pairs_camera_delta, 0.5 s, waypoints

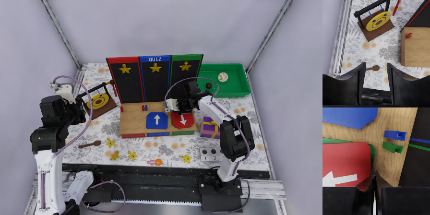R 101 12 1041, -52 25 82, -18 -97 18, 0. L -349 20 795, -9 -41 91, 100 -8 6, 40. Camera 999, 1 -51 -86

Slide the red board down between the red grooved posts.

R: position x=+9 y=+15 z=-11 rotation rx=-0.2 ry=+1.7 rz=+2.2 | L: rotation rx=+0.1 ry=+0.0 rz=+0.0 grip=+1
